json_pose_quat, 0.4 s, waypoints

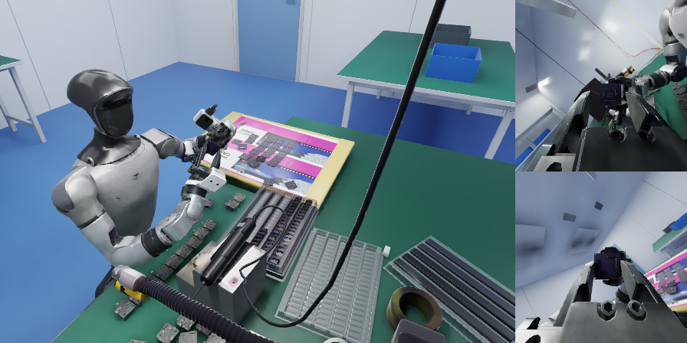R 190 139 298, -15 82 55, 53 54 -66, 37. L 173 165 306, 30 -92 25, -52 -38 -76, 49. Camera 641 -440 729, -39 72 -57, 88 47 0
{"right": {"position": [0.190, 0.139, 0.298], "rotation": [0.855, -0.433, -0.194, -0.209], "gripper": 0.037}, "left": {"position": [0.173, 0.165, 0.306], "rotation": [0.137, 0.288, -0.541, 0.778], "gripper": 0.049}}

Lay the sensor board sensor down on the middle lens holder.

{"right": {"position": [0.189, 0.138, 0.302], "rotation": [0.856, -0.431, -0.196, -0.209], "gripper": 0.028}, "left": {"position": [0.170, 0.175, 0.308], "rotation": [0.136, 0.289, -0.539, 0.779]}}
